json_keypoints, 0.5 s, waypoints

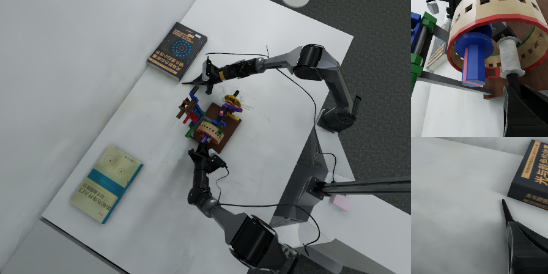R 602 -163 23, 76 38 -52, 45 -89 1, 0. L 418 86 52, 41 -79 -46, -71 5 -71, 15. Camera 321 237 876, 13 -22 -97, -87 -49 0
{"right": {"points": [510.0, -208.6, 85.1, 597.1, -153.9, 22.5, 606.1, -171.8, 22.7]}, "left": {"points": [369.3, 180.9, 108.2, 405.8, 87.3, 40.2, 430.2, 85.6, 64.6]}}

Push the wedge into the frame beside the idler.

{"right": {"points": [510.4, -210.7, 85.2, 597.4, -155.9, 22.5, 606.4, -173.7, 22.6]}, "left": {"points": [369.0, 180.9, 108.1, 410.7, 87.0, 45.3, 424.8, 86.0, 59.4]}}
